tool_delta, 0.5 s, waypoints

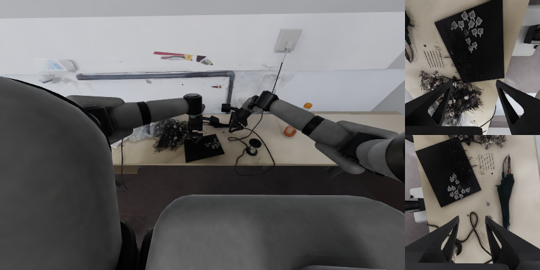R 151 462 502, -42 91 7, 16 0 99, 52. L -31 468 452, 1 100 1, 0 1 -100, 89. Base. Camera 559, 0 72 69, 100 0 0

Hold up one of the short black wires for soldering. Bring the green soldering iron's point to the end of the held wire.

R500500500500500500499 B524498500
